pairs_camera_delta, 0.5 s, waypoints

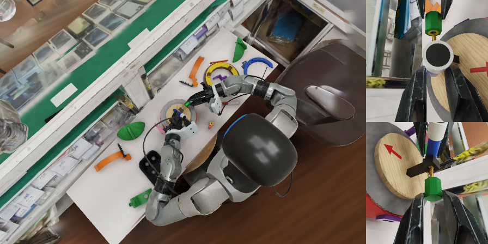R 31 -78 863, -90 35 24, -41 -57 -71, 17. L -19 -29 853, 13 -77 63, 47 61 64, 15. Camera 919, 0 -24 -97

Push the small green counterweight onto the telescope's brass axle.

R: position x=-3 y=+3 z=+0 rotation rx=+0.4 ry=+0.1 rz=-0.2 grip=-17 | L: grip=-15
